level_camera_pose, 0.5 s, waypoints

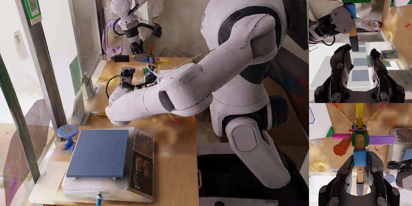R -56 520 1076, 32 95 -3, -1 -3 -100, 24. L -109 545 977, 4 1 100, -2 100 -1, 38. Camera 825, 0 58 82, 100 0 0
R486630519532595497499497400024 L473636494504501600498600499038

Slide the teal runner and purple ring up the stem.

R487633516532595505523497403008 L478645495505500600498600500038
